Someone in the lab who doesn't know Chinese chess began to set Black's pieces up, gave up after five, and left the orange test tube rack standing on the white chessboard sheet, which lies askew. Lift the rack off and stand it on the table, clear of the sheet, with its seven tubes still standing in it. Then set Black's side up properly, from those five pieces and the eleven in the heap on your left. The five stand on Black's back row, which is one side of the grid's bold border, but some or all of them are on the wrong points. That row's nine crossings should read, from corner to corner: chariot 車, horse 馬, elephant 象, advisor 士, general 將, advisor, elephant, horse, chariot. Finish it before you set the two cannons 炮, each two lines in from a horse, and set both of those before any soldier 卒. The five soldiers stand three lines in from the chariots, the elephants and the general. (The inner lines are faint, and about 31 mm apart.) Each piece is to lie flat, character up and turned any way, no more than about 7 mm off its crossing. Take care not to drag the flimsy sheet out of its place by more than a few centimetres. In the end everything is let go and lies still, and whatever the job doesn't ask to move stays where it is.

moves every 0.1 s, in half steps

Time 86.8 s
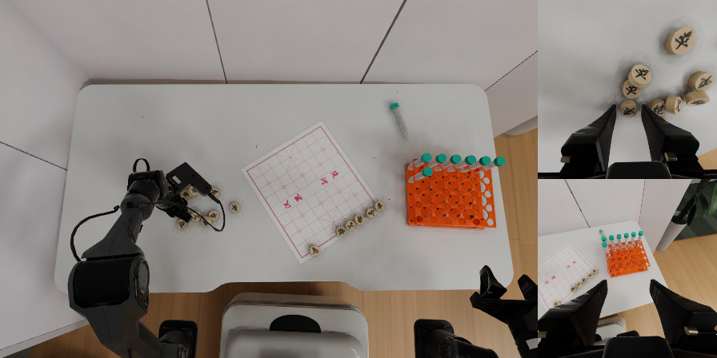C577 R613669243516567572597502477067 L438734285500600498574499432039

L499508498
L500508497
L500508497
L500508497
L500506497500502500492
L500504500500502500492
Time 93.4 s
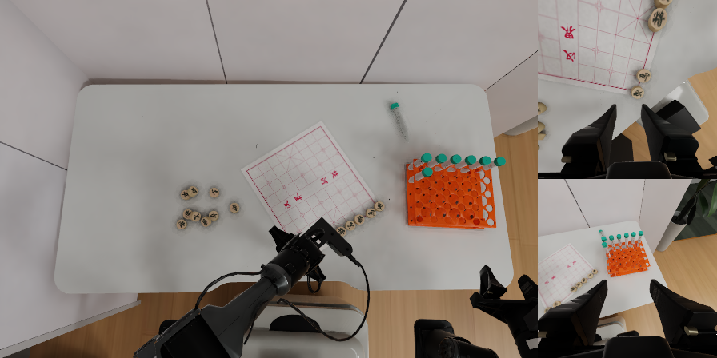C577 R613669243516567572597502477067 L517721252504600499574496433038

L432480527496412485500
L437484531497412484500
L440488531499412483500
L440490531498412481500
L442490530496412483500
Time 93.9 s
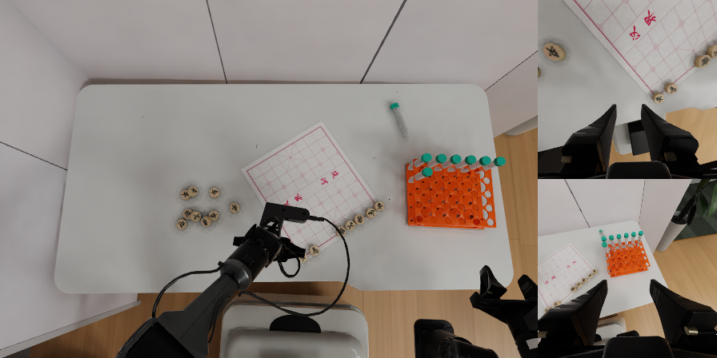C577 R613669243516567572597502477067 L503719256513599502598487488038

L443492531495412481500
L444492530495412481500
L444492530495412481500
L443492528494414479500
L442492530494414479500
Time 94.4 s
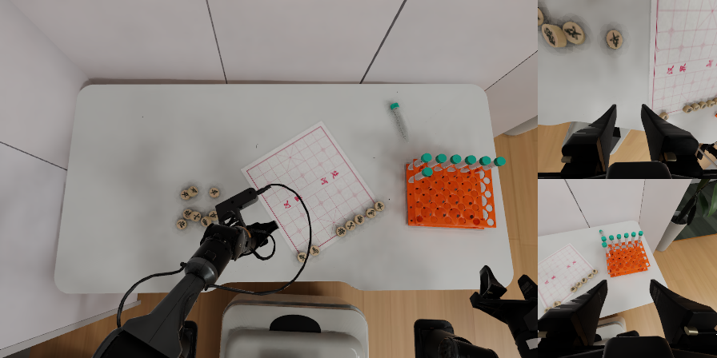C577 R613669243516567572597502477067 L491719261522597508584477548038

L442494530494414479500
L442494530494414479500
L440496531494414477500
L437496531493414475500
L436498532493416475500
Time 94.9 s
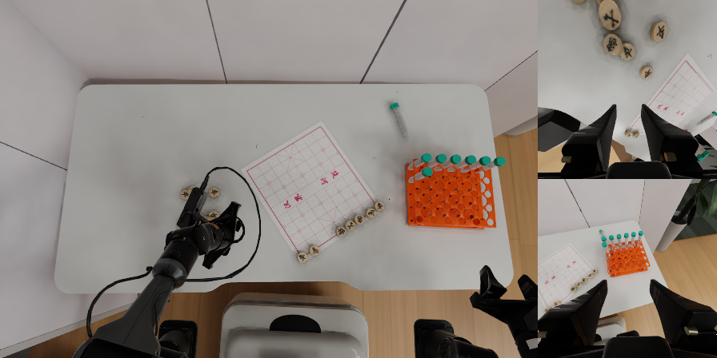C577 R613669243516567572597502477067 L479719266528594517537473589038

L436500532493416475500
L433504531494418477500
L432506530494420477500
L437510528495434481500
L446514523496450485500
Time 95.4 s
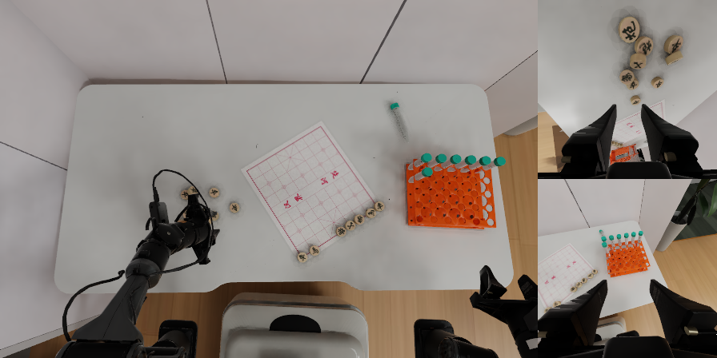C577 R613669243516567572597502477067 L467721272530591529481475595038

L467512514498472494500
L484506505500488497500
L493504501
L494502499
L494502499
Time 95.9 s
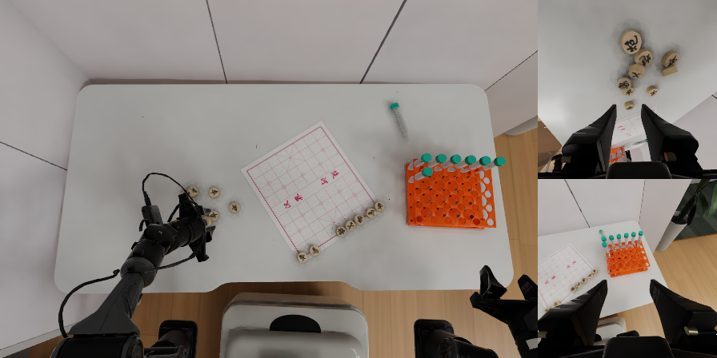C577 R613669243516567572597502477067 L464721274529590532472476593038

L496502498
hold
hold
hold
hold
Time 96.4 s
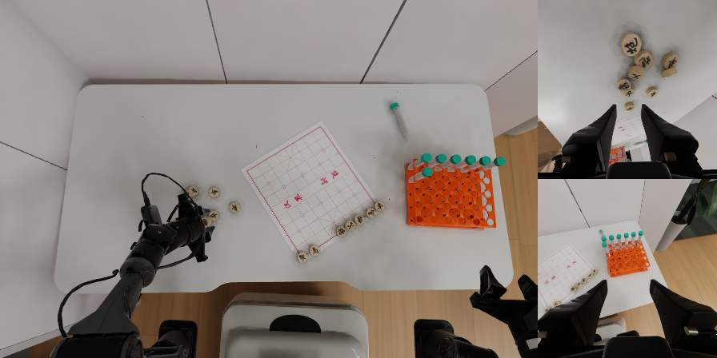C577 R613669243516567572597502477067 L464722274529590532473476593038

hold
L495518494499498508506
L490534485500494516506
L491546492499496514500
L495550504501498507500
L500542513
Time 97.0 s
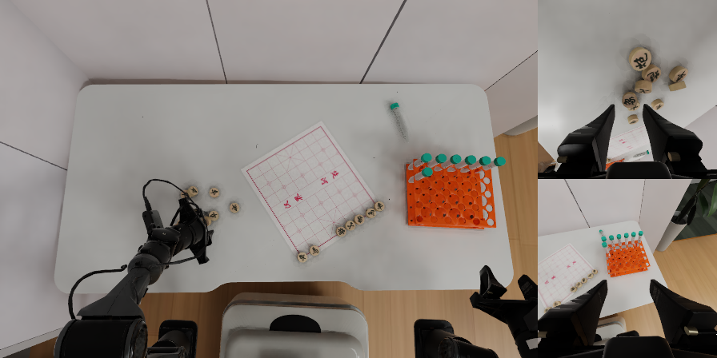C577 R613669243516567572597502477067 L462729272522592532471475592044

L501534514
L500518510
L501506507
L502500506
L504500505
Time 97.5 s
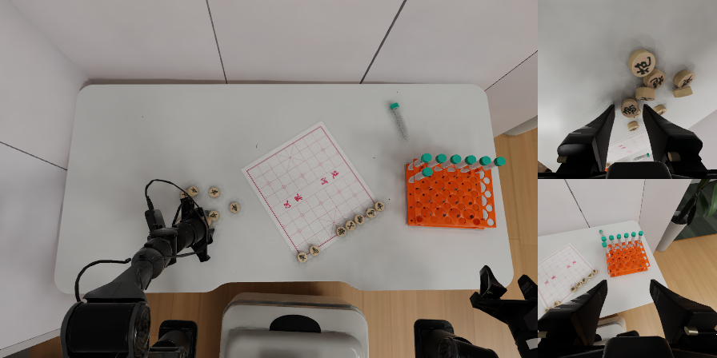C577 R613669243516567572597502477067 L461733273522592532471475592044

L504500505
L503500503
L501500504501502502488
L501500504501502502488
L501500504501502502462
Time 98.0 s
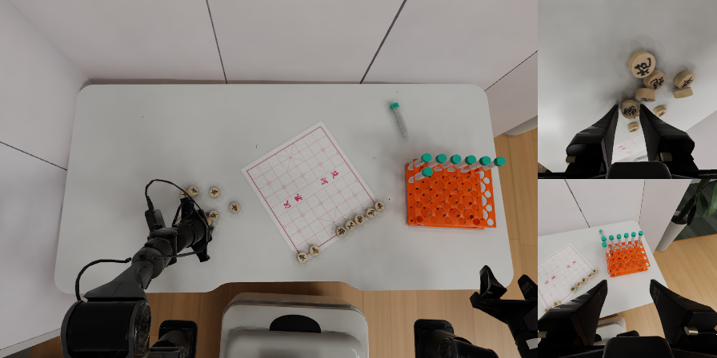C577 R613669243516567572597502477067 L461733273522592532471475592029

L504498505500502500468
L504480505500502500477
L505462506500500500477
L507448505503506503477
L511440504504512505490
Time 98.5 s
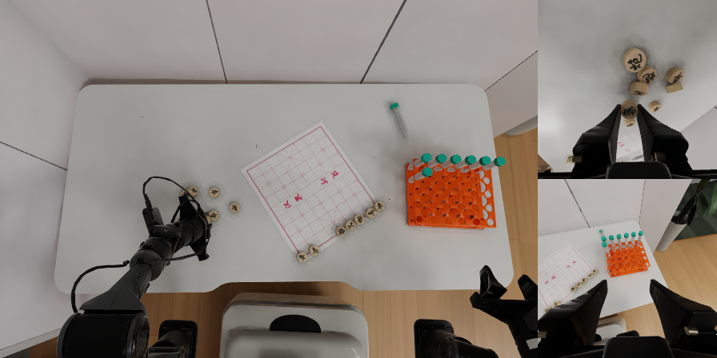C577 R613669243516567572597502477067 L461728274520592532472474592025

L537448495505538509490
L561460486504558515490
L579474480506576521490
L585482477508582522490
L583488479510586522490
